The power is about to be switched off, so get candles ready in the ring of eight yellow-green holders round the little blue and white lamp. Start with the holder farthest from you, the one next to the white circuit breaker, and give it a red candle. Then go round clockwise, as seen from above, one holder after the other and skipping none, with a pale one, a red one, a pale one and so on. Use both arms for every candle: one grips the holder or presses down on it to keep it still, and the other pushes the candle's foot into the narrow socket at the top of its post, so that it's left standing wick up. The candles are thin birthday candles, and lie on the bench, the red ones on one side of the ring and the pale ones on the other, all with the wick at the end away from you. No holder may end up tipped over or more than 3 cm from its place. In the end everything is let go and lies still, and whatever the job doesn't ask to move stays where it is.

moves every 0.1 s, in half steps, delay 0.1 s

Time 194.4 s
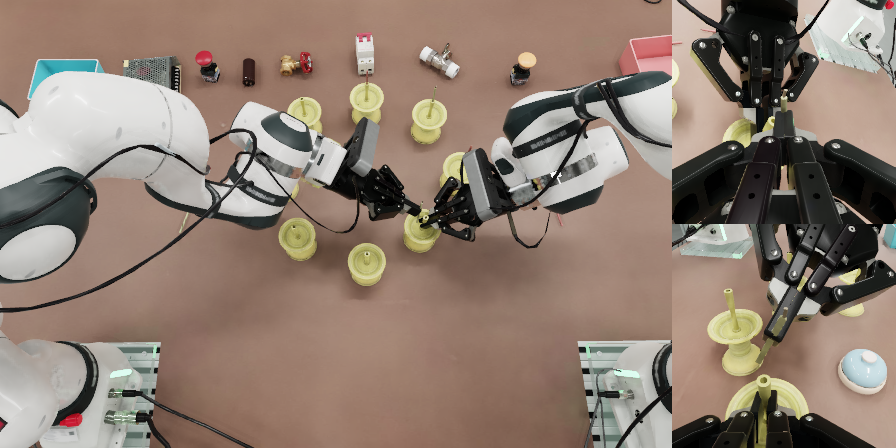C572 R538745331422561487484500599008e622602292 L535729332586541469486461409003e418615299

R502506498 L508476500502502494497
R502506498 L508476498502502494497
R504506498 L508476498
R504506498 L506478498
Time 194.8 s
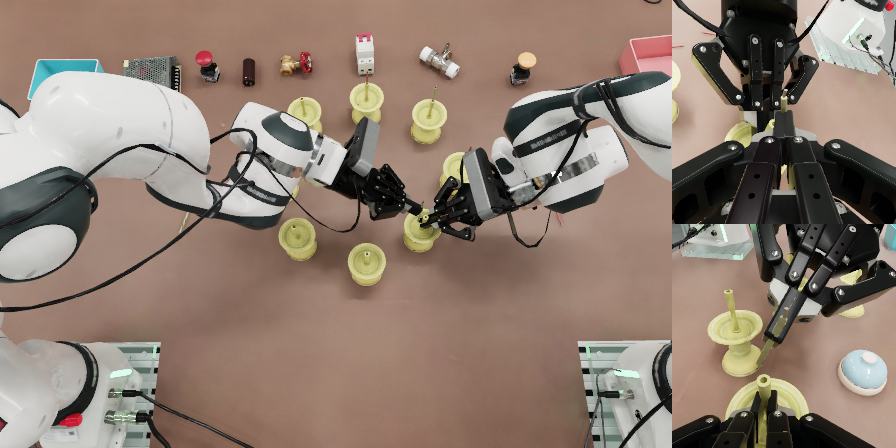C572 R538745331422560486483500599008e621602292 L535729332586541469485462409003e418615299

R504506498 L504482498
R504506498 L500488498
R504506498 L496492498
R504506498 L494494500
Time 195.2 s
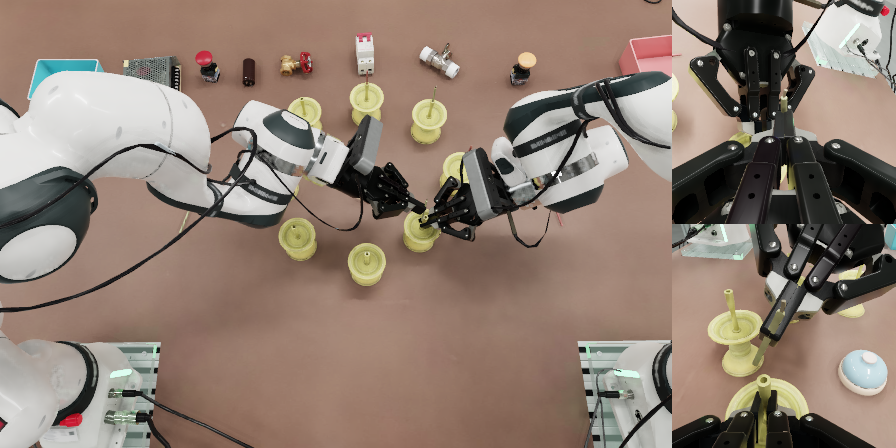C572 R538745331422560486483500599008e621602292 L537727332586539468484462409003e418615299

R504506498 L494496500
R504506498 L494496498
R504506498 L494498498
R504506498 L494500498
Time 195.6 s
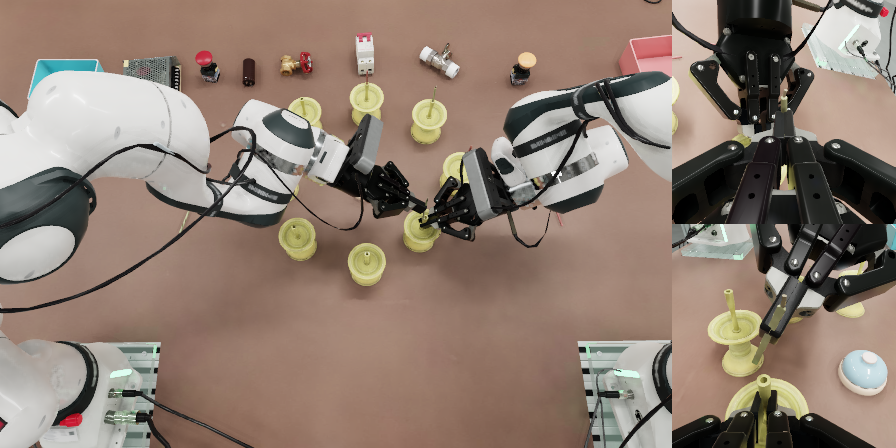C572 R538745331422560486483500599008e621602292 L537726332586539468484463409003e418615299

R504506498 L494502498
R504506498 L494502498
R504506498 L496500498
R504506498
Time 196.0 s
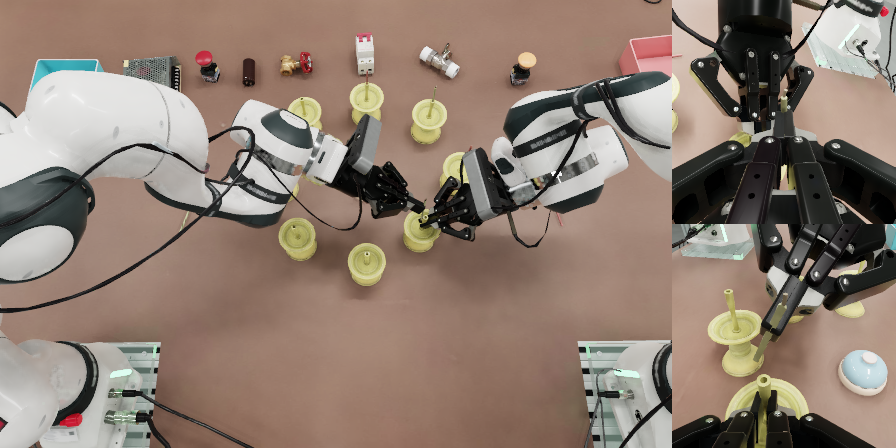C572 R538745331422560486483500599008e621602292 L536727332586539468484462409003e418614299

R504506498
R504506498
R504506498
R504506498
R504506498
R504506498 L506502502
R504506498 L512504506
R504506498 L516506508
R504506498 L520506510
R504506498 L520506510
R504506498 L520508510
R504506498 L518510510
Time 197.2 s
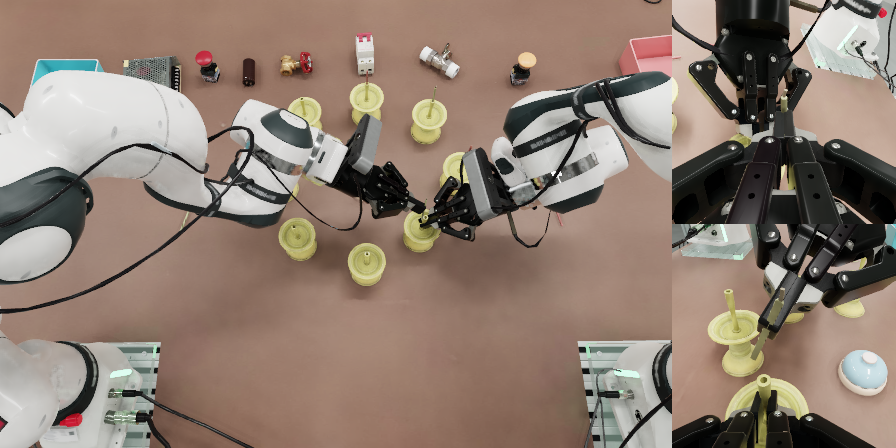C572 R538745331422561486483500599008e621602292 L536726332587539468483462409003e417614299

R504506498 L516512510
R504506498 L516512510
R504506498 L516512510
R504506498 L516512508
R504506498 L512514506
R504506498 L508512504
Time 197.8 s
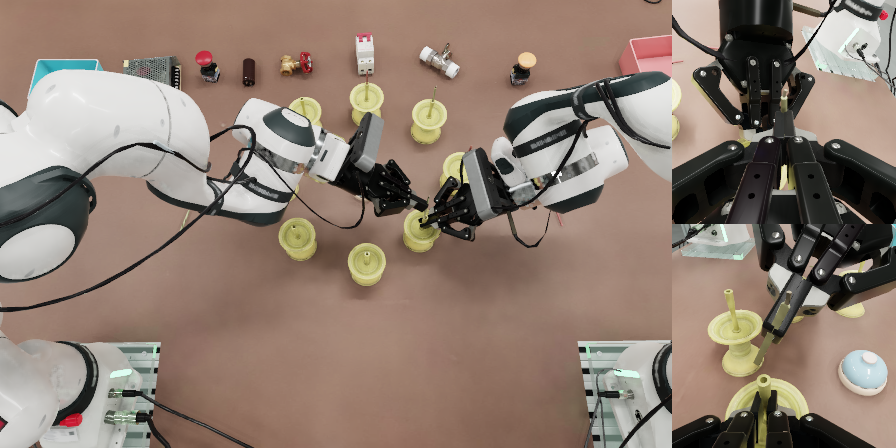C572 R538745331422561486483500599008e621602292 L538726333587538468483463409003e418615300

R504506498 L504508500
R504506498 L502504498
R504506498
R504506498 L498498496
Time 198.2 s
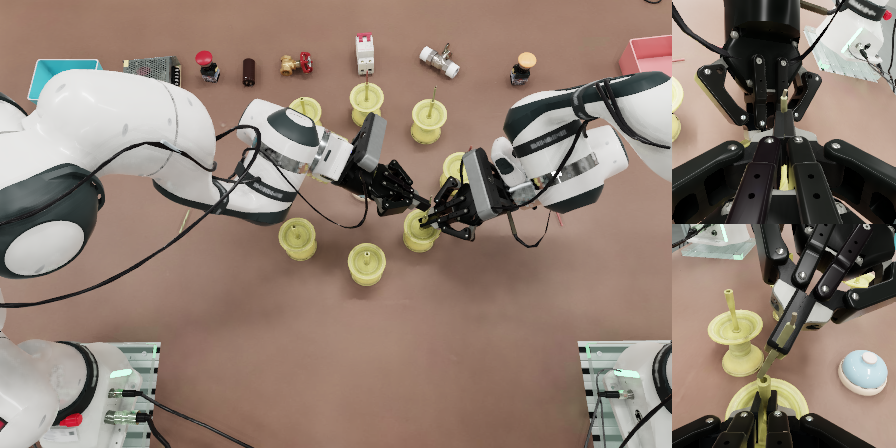C572 R538745331422561486483500599008e621602292 L539727333587538468484462409003e419616301

R504506498 L496498498
R504506498 L494498500
R504506498 L494498500
R504506498 L494496500
R504506498 L494496500
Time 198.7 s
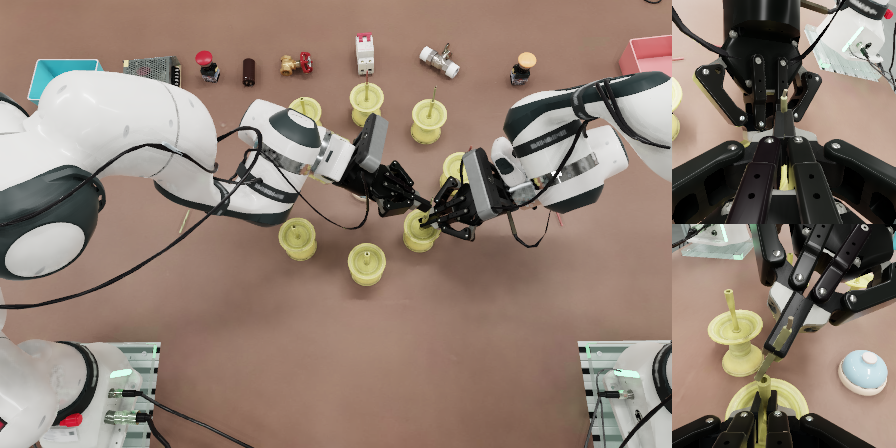C572 R538745331422561486483500599008e621602292 L539728333587539469484462409003e419616300

R504506498 L494496500
R504506498 L494496500
R504506498 L496498500
R504506498 L496500500
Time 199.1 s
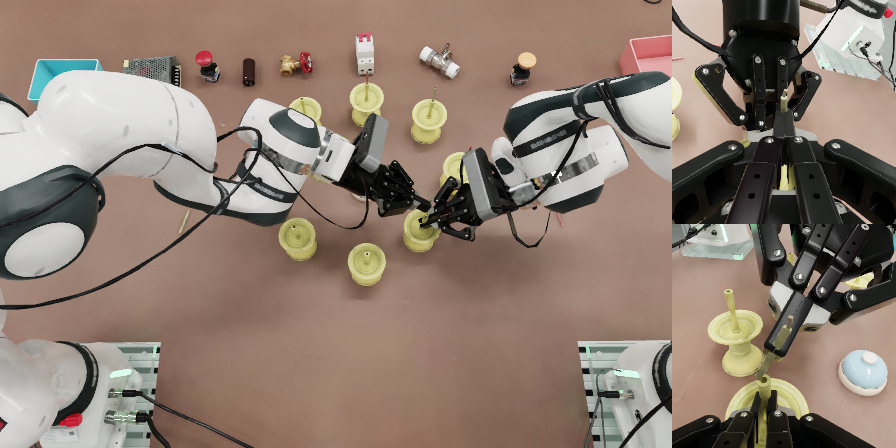C572 R538745331422561486483500599008e621602292 L539728333586539468484462409003e419616300

R504506498 L496504498
R504506498 L496508498
R504506498 L496510496
R504506498 L496512496
R504506498 L496514496
R504506498 L496514496
R504506498 L496514498
R504506498 L498514500
R504506498 L498514500
R504506498 L498516500
R504506498 L500516500
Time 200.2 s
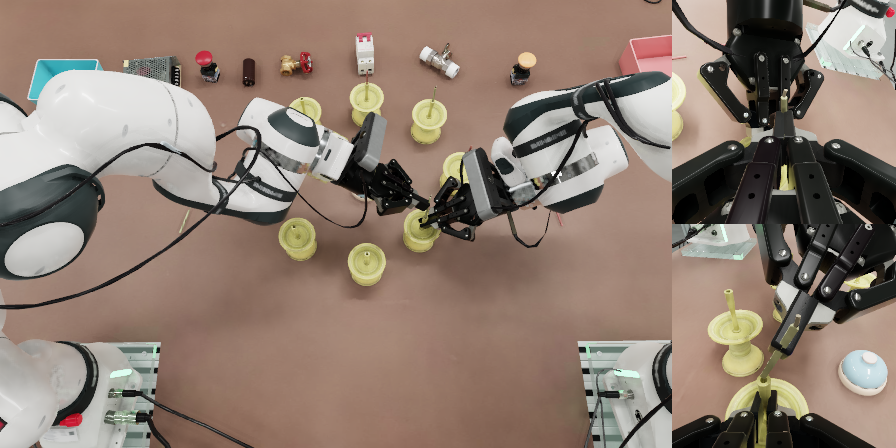C572 R538745331422561486483500599008e621602292 L538728334586539469484462409003e419616300

R504506498 L500516502
R504506498 L500516500
R504506498 L502514500
R504506498 L502514498
R504506498 L502514498
R504506498 L502514498
R504506498 L502512500
R504506498 L502510500
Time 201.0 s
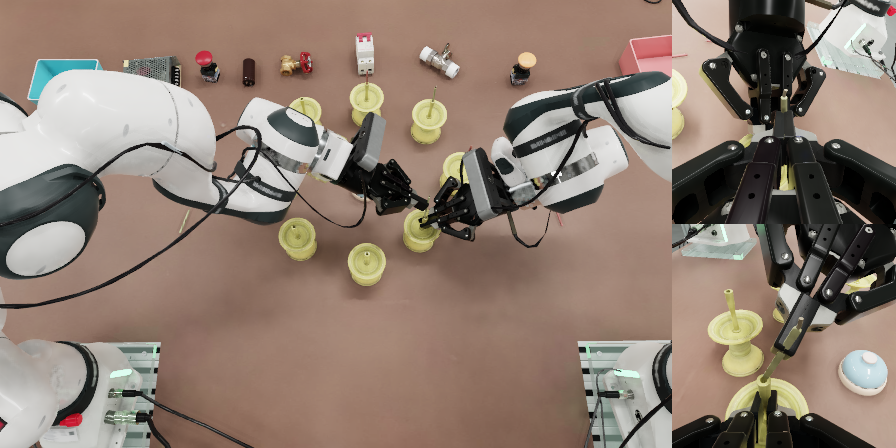C572 R538745331422561486483500599008e621602292 L538728334586540469484462409003e419616301

R504506498 L502510500
R504506498 L502510500
R504506498 L502510500
R504506498 L500510500
R504506498 L500508502
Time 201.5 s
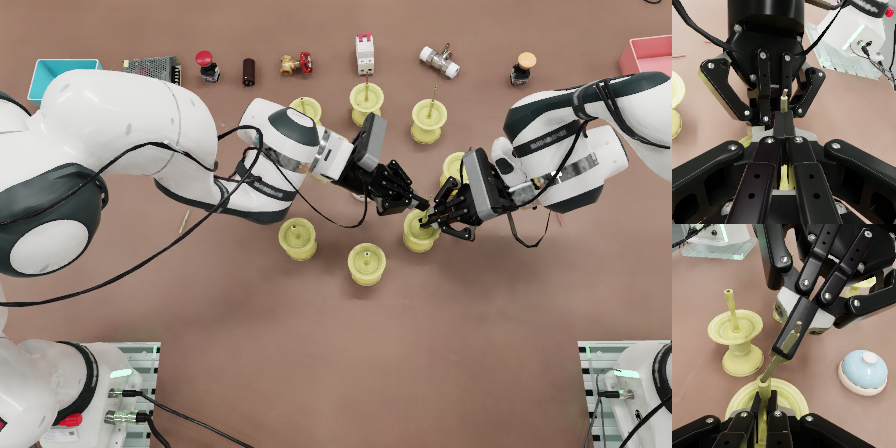C572 R538745331422561486483500599008e621602292 L538729334586539468484461409003e420617301

R504506498 L498506502
R504506498 L498504502
R504506498 L498504502
R504506498
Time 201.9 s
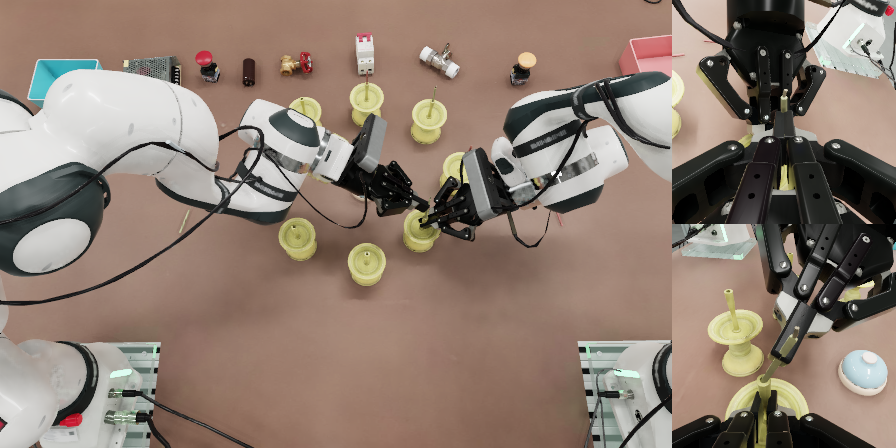C572 R538745331422561486483500599008e621602292 L538730334586539468483462409003e420618301

R504506498
R504506498
R504506498
R504506498 L500502500510500498497
R504506498 L500502500518500496497
R504506498 L498504496528498497497
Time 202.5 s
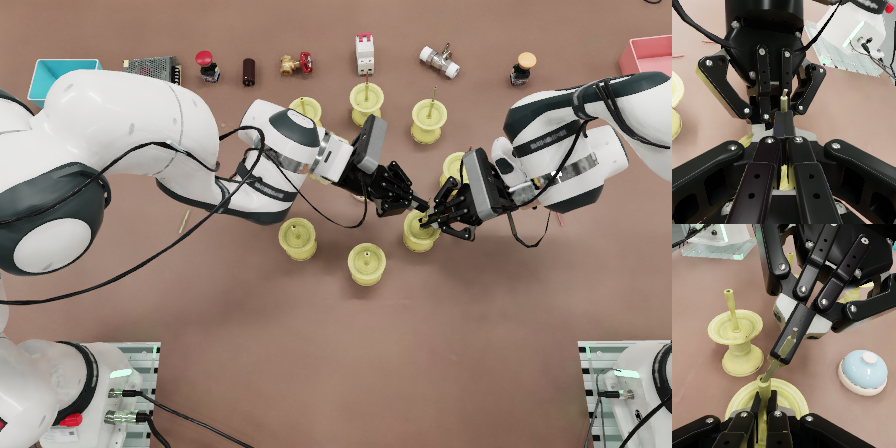C572 R538745331422561486483500599008e621602292 L538730334586539468482464408003e420618301

R504506498 L498506494534496495497
R504506498 L496506492538492495497
R504506498 L496506490538492497497
R504506498 L496506490538492499497
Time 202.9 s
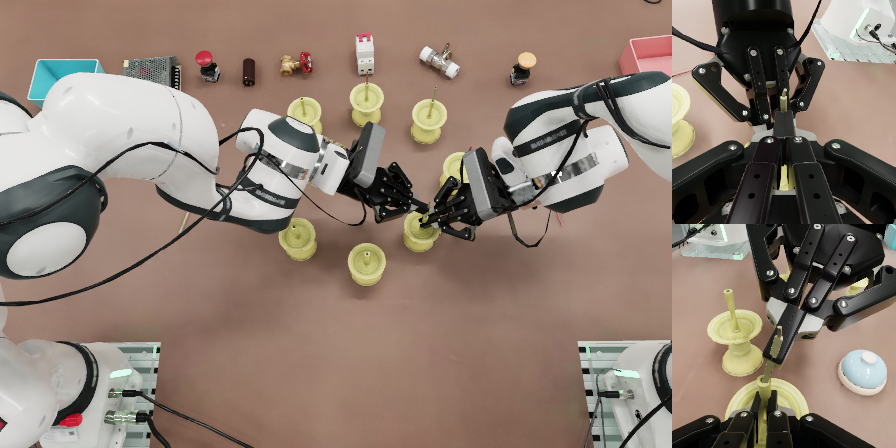C572 R538745331422561486483500599008e621602292 L538731333588539473479481404003e420617300

R504506498 L496506490538494499497
R504506496 L496506492528494501497
R504506496 L496506494516494502497
R504506496 L496506496506494502497
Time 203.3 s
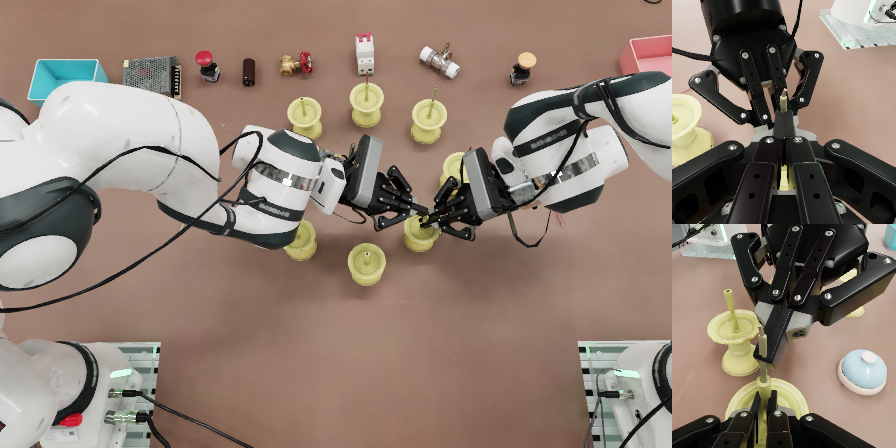C572 R538745331422561486483500599008e621602292 L538731332589541481480498402003e420615298

R504506496 L496506498504494502497
R504506496 L496506498502494502497
R504506496 L496506498502494502497
R504506496 L496506498500494504497
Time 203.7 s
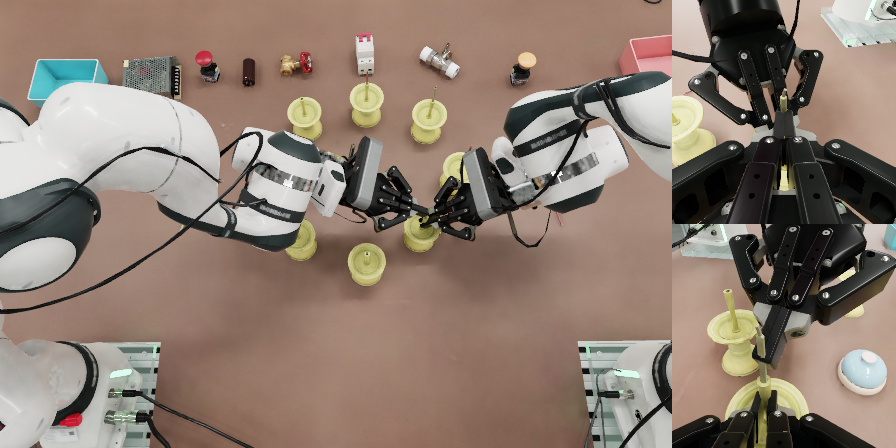C572 R538745331422561486483500599008e621602292 L538731332589541481480499402003e420615297

R504506496 L496506498500494504497
R504506496 L496506498500494504497
R504506496 L496506498500494504497
R504506496 L496506498500494504497
R504506496 L496506498500494504497
R504506496 L496506498500494504497
R504506496 L496506498500494504497
R504506496 L496506498500494504497
R502504498 L498502498500494504497
R500500498 L498500500500494504497
R500500498500502496523 L498500500500494504529
R500500498500502496523 L498500500500494504529
R500500498500502496523 L498500498500494504528
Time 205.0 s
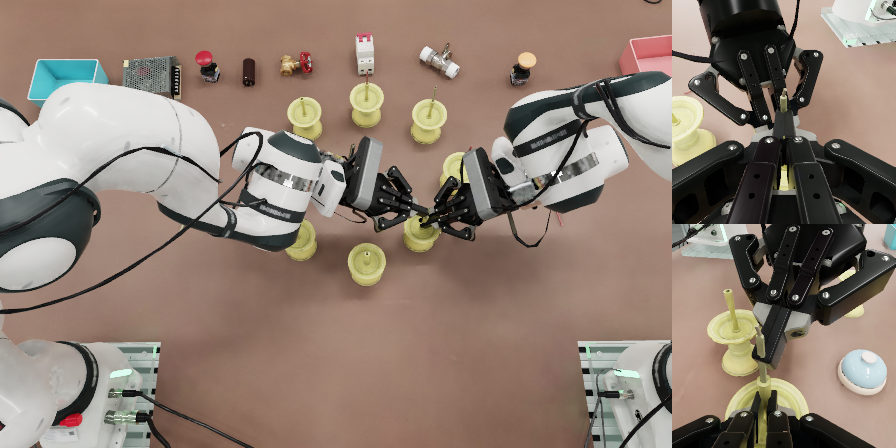C572 R538745331422561486483500599012e621602292 L538732332589542482480500402009e420615297

R498496500500502498515 L506488494500496498516
R496488504 L508478494
R496484508 L506478498
R496484506 L502478500
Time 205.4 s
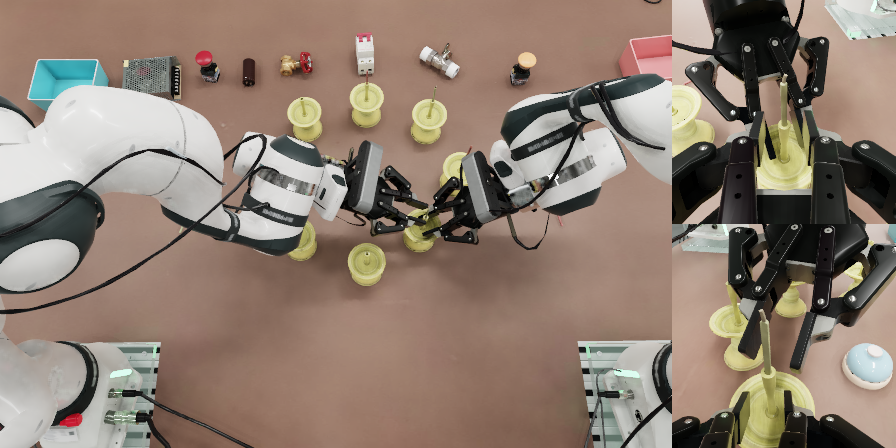C572 R538747330423562486483501599032e621603293 L538734331589543483482499402031e420615297

R498486504 L500480504
R498488500 L498484502
R500488500 L498490500
R500490498 L496496496
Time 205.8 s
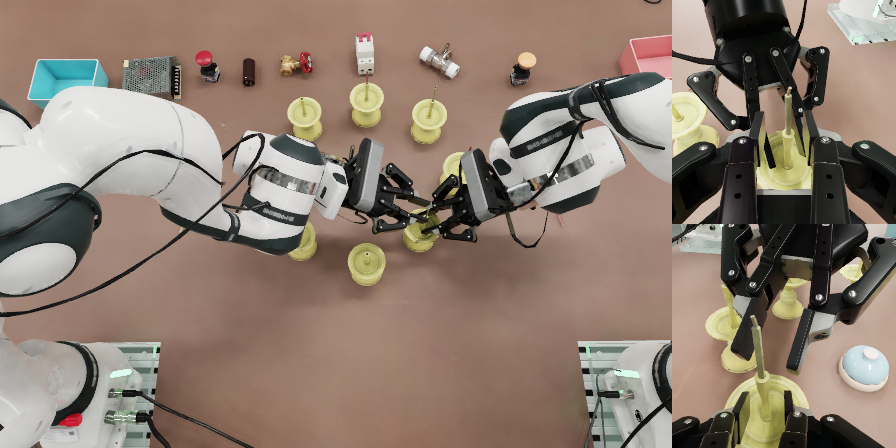C572 R538746331423562486483501599032e621602293 L539731332589542484483500402031e420614296

R502490498 L496500494
R512486498 L492500494
R522484499 L488498498
R550476503496504496500 L476494501
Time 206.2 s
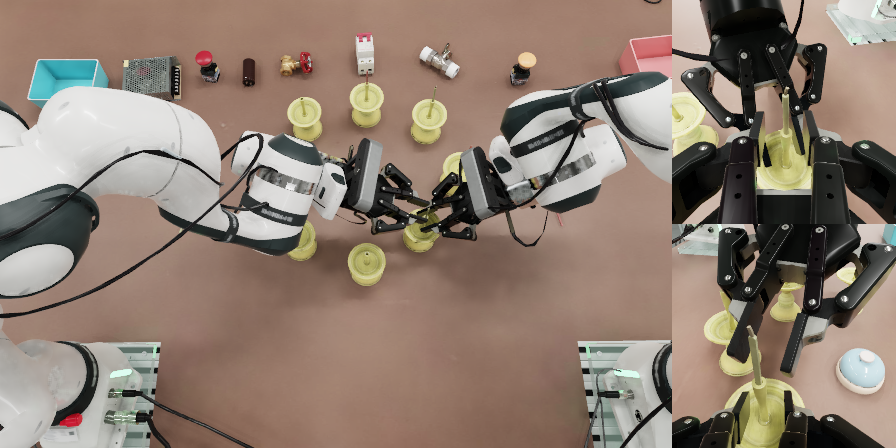C572 R537745332422562487484500599032e621602292 L538731332589542484482500402031e420614296

R574470510492508490500 L464492503
R600470518483520476500 L446488503
R615470523475532463500 L430484500
R619476525469540455500 L410482492500500504500
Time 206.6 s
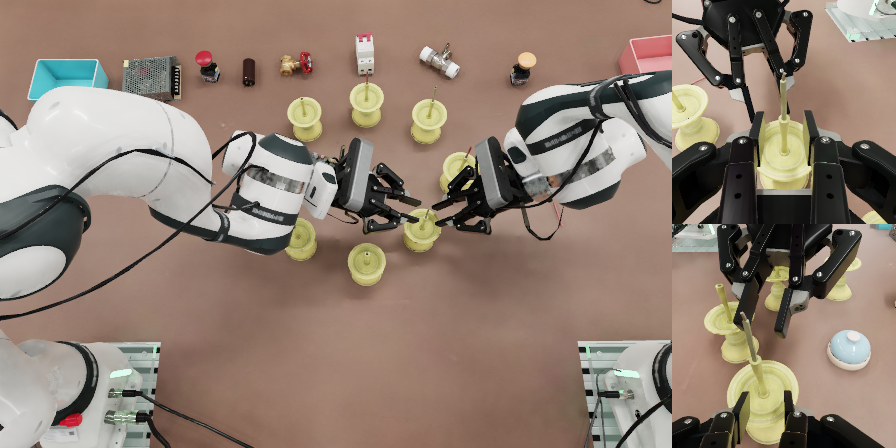C572 R544742334425565489490505599032e624599287 L534731332589542484483500401031e419612295

R617484523467544451500 L394482484500500506500
R614494521465546449500 L385482469502500514500
R612506521463546449500 L381484455503500522500
R610516521463546449500 L389490445503498528500
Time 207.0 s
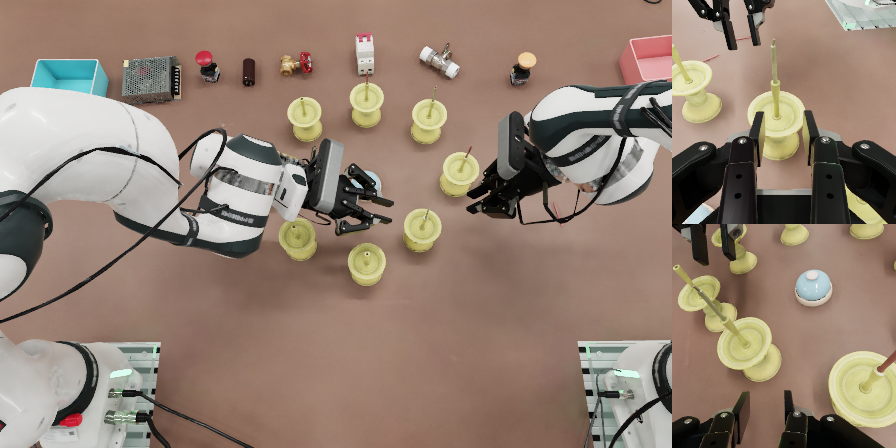C572 R561738339442581492516521596032e630595277 L522730332588545487485499401031e412607291

R609522523461548447500 L397494440505498534500
R608528523461548447500 L415500438503496536500
R602530522459548447500 L433506436503496538500
R598532522457548449500 L453512443503498534500
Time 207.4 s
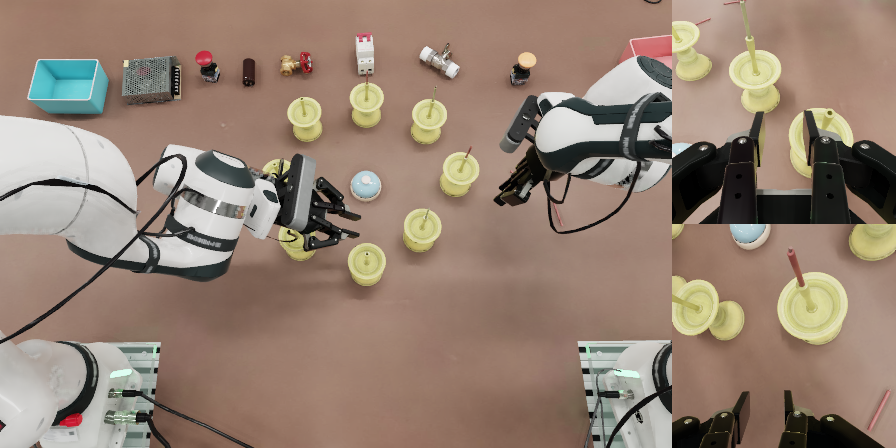C572 R577739343467594488552528581032e632594276 L505730323581558491489500401031e404599279

R595536524455548449500 L469516451503498530500
R593548526453546447500 L487520466501500524500
R593556528451546447500 L499524478502500516500
R591564528451546447500 L508520488500500510500
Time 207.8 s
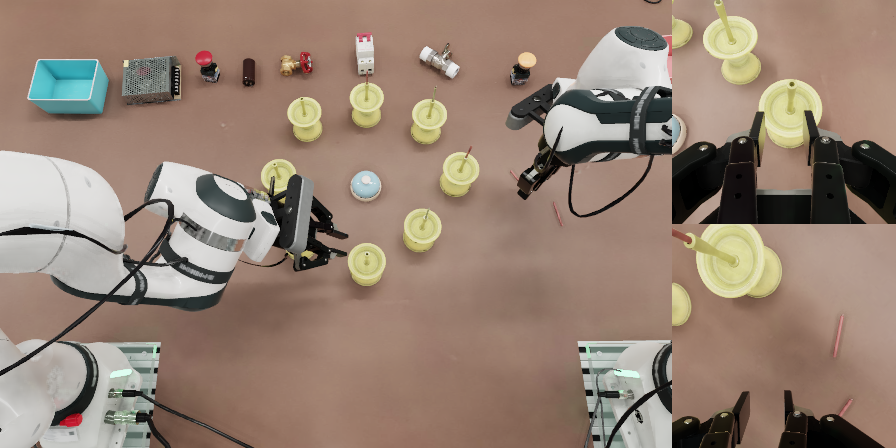C572 R590740345487596477578524557032e633596281 L500732316573568493491500400031e402597273

R591568528451546445500 L510518496500500508500
R587568524453542449500 L512516500500500506500
R580566520457538453500 L512516502500500506500
R570564514465528463500 L512516502
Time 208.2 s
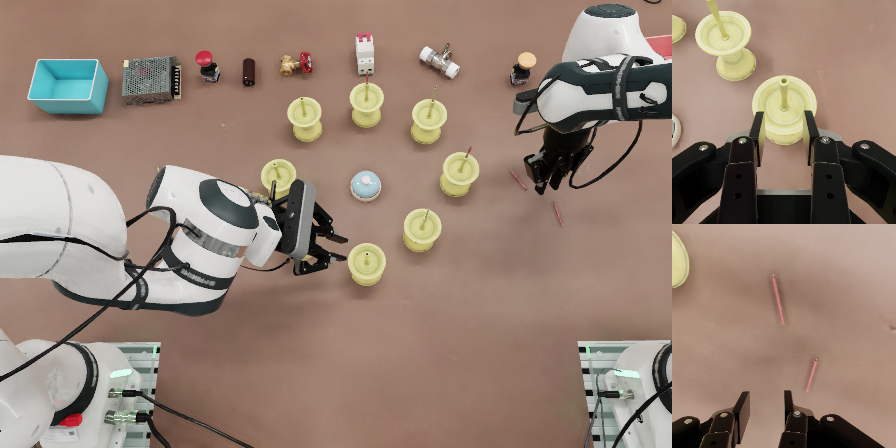C572 R600744348501592461593513533032e630600293 L500732315572569493490500400031e402597272

R564562508471520469500 L512516502
R554554499478510479500 L512514502
R544546493482502486500 L512514502
R536532491486498490500 L514512504
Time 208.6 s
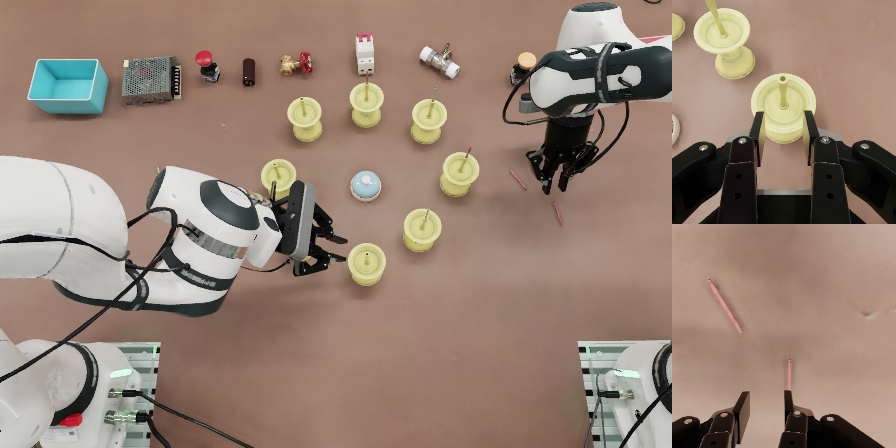C572 R606752350507586449598502517032e627608304 L500733314571570493490500400031e402597273

R532522491488496492500 L514508506
R530516493490496494500 L510504508
R528516493490494494500 L504502508
R528516493490494494500 L500500506
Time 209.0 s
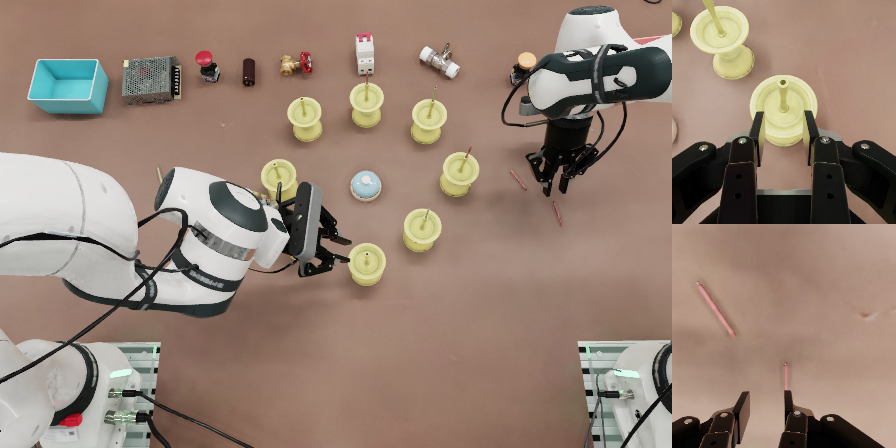C572 R607753350507585449599501517032e627609306 L502734314570571493491500400031e404598274

R528516493490496494500 L496498504
R522516495490496496500 L494496502
R516516498492498498500 L494496500
R508512502 L496496498
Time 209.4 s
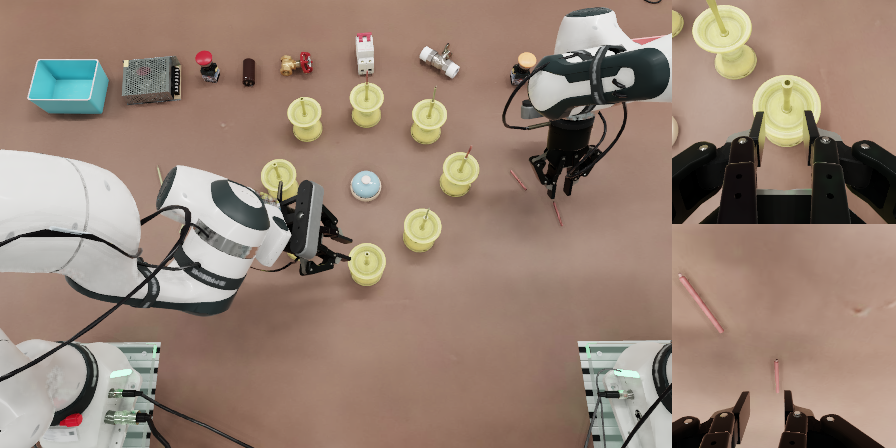C572 R610754349511583446598499518032e626610307 L502735315570571494491500400031e405598275

R504506502 L496496496
L498496496
R500494500 L498496496
R498492498 L498496496
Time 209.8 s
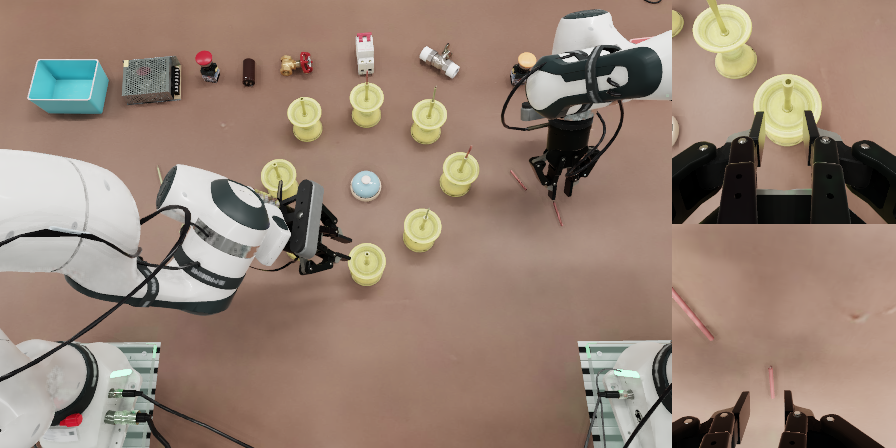C572 R611756349511582444598499518032e626612310 L502735315570571493491500400031e404598275

R498494498 L496496498
R498494496 L496496498
R498494496 L496496498
R498494496 L496496498
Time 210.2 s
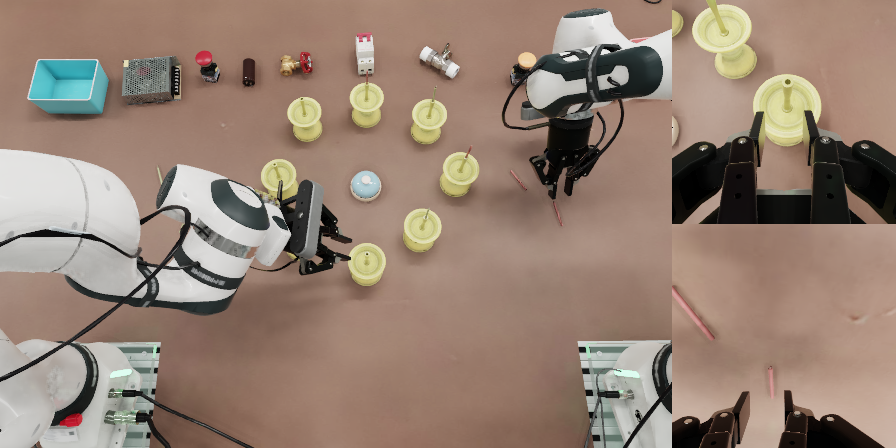C572 R611756350511582444598499519032e626612310 L502735315570571493491500400031e404598275

R498494496 L498496498
R500494496 L498496498
R500494496 L498496498
R500496496
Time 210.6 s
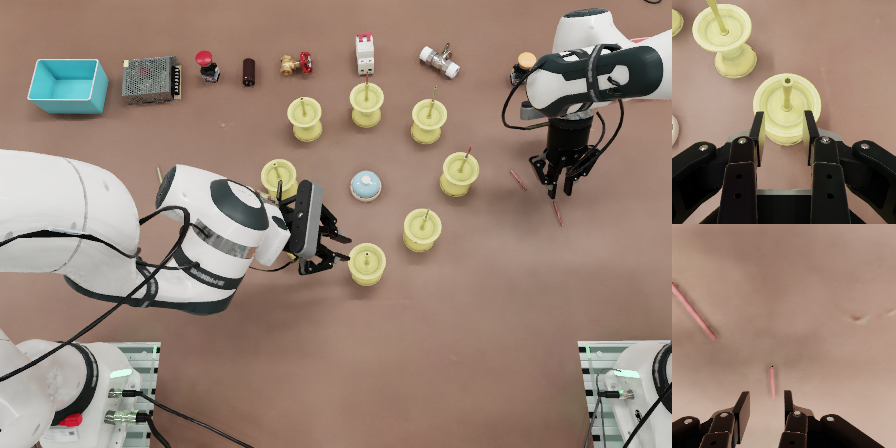C572 R610756350511582444598500519032e626612310 L501735315570571493491500400031e404598275

R500498494
R500500494
R500500494
hold
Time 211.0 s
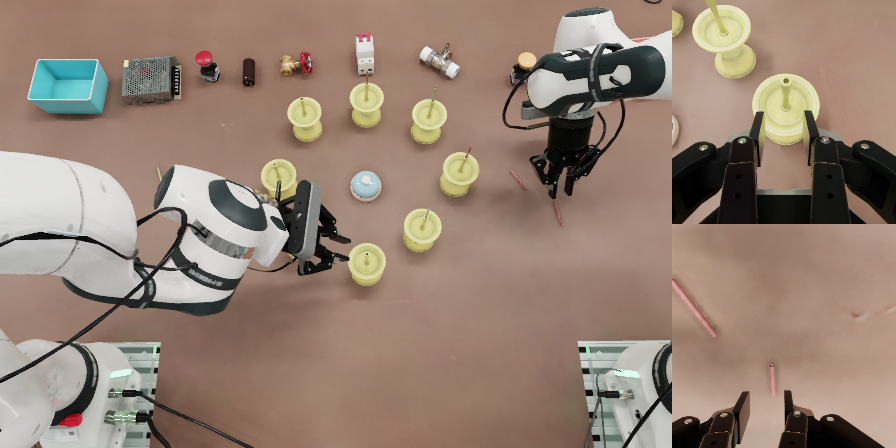C572 R610755349511582444598500519032e626611309 L501734315570571493491500400031e404597274

hold
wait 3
R500506498 L506508500
R502510492 L510514500
R504522482 L522530499
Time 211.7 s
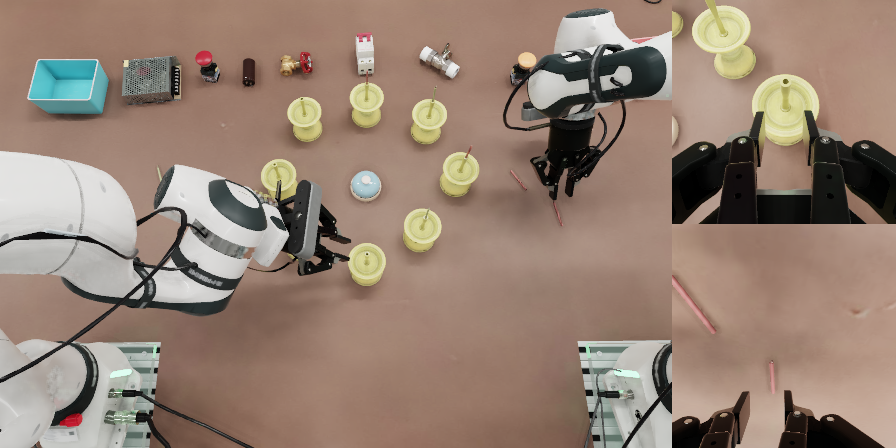C572 R611755348511582444598500519032e626611309 L501734315570571493490500400031e404598274

R505530474 L530542497
R505530476 L534548499
R503530478 L542550501
R500526486 L544548505
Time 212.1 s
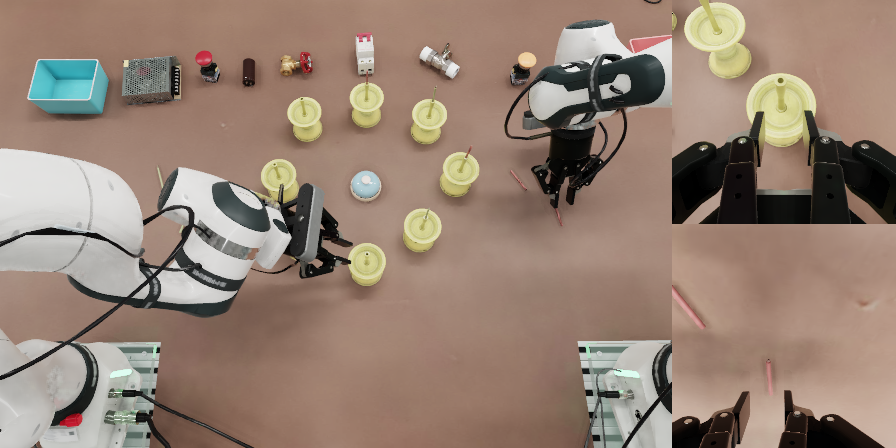C572 R612758345511582444598500519032e626611309 L502736314570571492490499401031e406598276

R498526490 L542546505
R498524494 L538542505
R496524496 L534538503
R496526500 L532536503
